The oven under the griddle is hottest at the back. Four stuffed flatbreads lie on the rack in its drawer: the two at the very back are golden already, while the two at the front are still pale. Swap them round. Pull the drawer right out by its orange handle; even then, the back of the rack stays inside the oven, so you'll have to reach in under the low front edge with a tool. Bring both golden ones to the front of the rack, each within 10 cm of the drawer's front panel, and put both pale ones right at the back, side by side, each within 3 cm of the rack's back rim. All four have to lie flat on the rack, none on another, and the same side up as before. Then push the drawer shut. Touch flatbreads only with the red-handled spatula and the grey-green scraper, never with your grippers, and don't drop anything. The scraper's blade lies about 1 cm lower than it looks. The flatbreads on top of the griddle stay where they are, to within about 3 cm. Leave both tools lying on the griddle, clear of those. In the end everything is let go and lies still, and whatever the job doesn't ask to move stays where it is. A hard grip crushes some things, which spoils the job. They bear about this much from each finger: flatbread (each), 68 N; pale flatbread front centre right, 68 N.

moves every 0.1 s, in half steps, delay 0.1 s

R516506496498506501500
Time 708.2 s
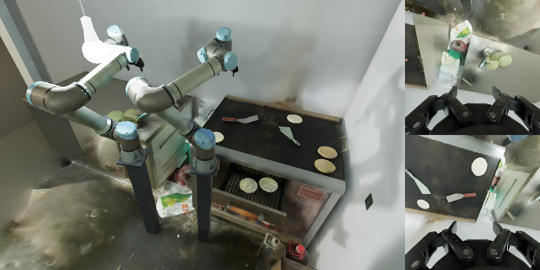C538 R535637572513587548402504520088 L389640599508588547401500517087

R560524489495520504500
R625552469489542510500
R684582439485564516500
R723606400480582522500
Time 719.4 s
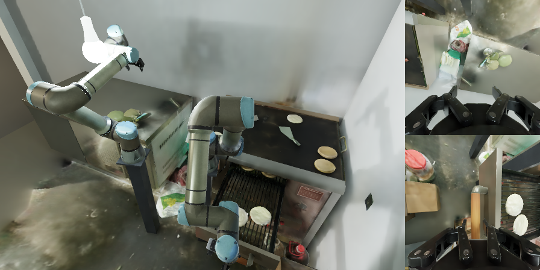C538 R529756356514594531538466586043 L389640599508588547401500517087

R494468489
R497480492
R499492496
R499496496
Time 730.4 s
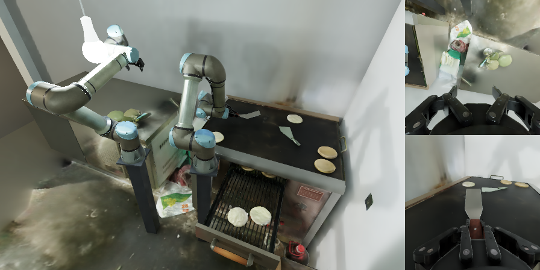C538 R567727598585553496498496400028 L389640599508588547401500517087

R574482463480498522490
R582480451477496525490
R586474439478494527490
R588472426479494531490
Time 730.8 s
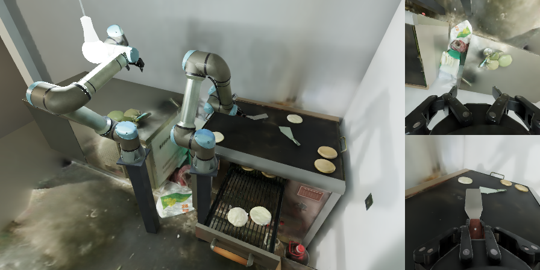C538 R581724591577563490501483401028 L389640599508588547401500517087

R586466414480492533490
R584464404483490536490
R574460394485488535490
R565456387490486536490
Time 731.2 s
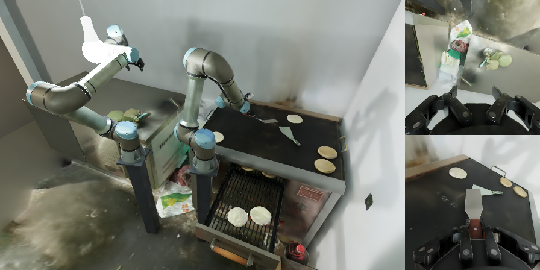C538 R596718575563577485512472405028 L389640599508588547401500517087

R553452383495484534490
R542448381500482534490
R528446383505482530490
R515442388508480527490
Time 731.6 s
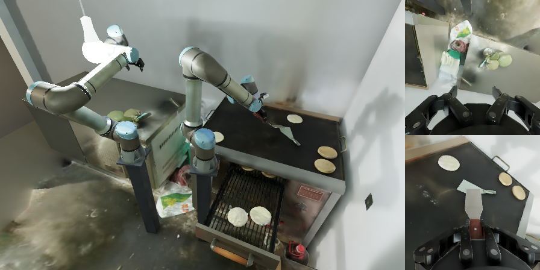C538 R605709553546588489527474407028 L389640599508588547401500517087

R506438394512480521490
R494440402512478517490
R487442411515480512490
R482442421517480507490
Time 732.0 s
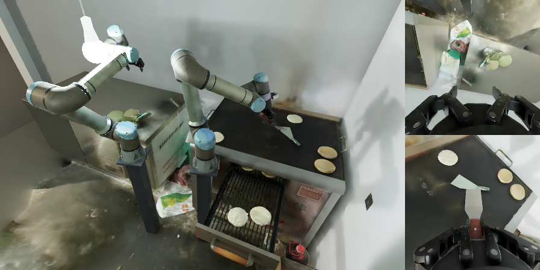C538 R606698534534594500542485411028 L389640599508588547401500517087

R479442431518482504490
R477444442517484500490
R477448453516486496490
R479452461514486493490
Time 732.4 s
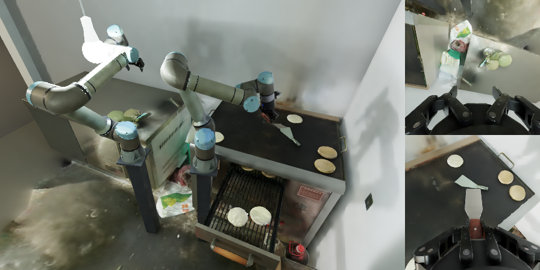C538 R602688522531594514552496415028 L389640599508588547401500517087

R482458468512488493490
R485466476510490492490
R489470483508494493490
R491478488506496494490
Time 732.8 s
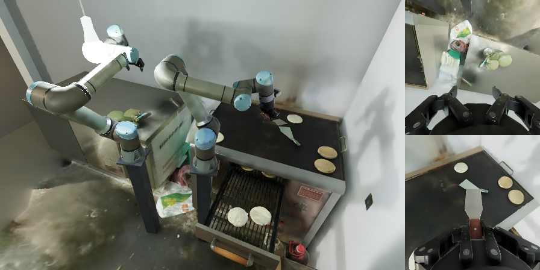C538 R599680516534591524558499419028 L389640599508588547401500517087

R495488493
R499494496
hold
hold
